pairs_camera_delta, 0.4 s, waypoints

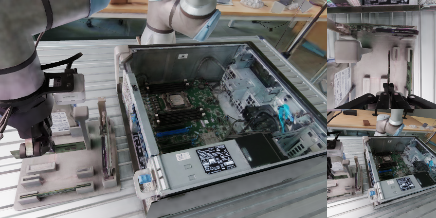R -229 73 398, -15 64 76, 24 76 -60, 1. Camera 496, 15 -64 -75

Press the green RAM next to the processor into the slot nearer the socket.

position x=+0 y=-11 z=-2 rotation rx=-0.1 ry=+0.0 rz=+0.1 grip=-1
